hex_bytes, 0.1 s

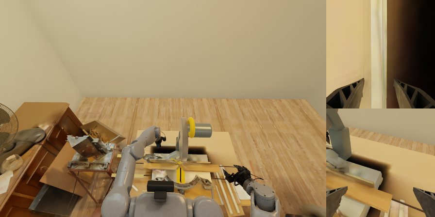R 403 940 316, -23 60 77, 95 -2 30, 78. L -57 1225 629, 15 98 9, 0 9 -100, 34. Camera 1239, -1 75 66, 100 2 0

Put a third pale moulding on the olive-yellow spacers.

8008008008008008000008047FC7FD7FF8097FBFFF
